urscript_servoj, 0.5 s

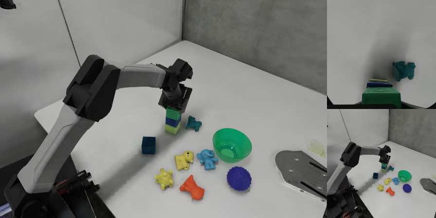R joints 0 143 116 -32 -11 -17, 568 20 137, 52 19 -83, 34 -94 -1, 61. Camera 93 -361 718, 53 50 -69, 68 -73 0
servoj([-0.0014, 2.4899, 2.0258, -0.5519, -0.1942, -0.2916])
rq_move(45)

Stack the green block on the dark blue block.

servoj([0.0004, 2.4899, 2.0258, -0.5446, -0.1943, -0.2891])
rq_move(184)
